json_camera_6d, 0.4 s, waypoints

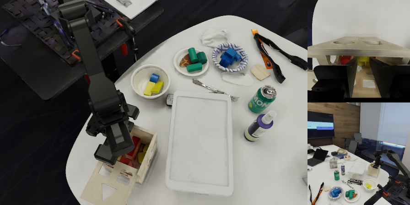R -101 125 769, 5 53 85, 36 -80 48, 25. Camera 845, 0 -47 -88
{"arm": {"position": [-0.101, 0.125, 0.769], "rotation": [-0.931, -0.287, 0.227, 0.363, -0.801, 0.476], "gripper": 0.025}}

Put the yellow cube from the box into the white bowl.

{"arm": {"position": [-0.088, 0.081, 0.707], "rotation": [-0.930, -0.282, 0.235, 0.366, -0.752, 0.548], "gripper": 0.021}}
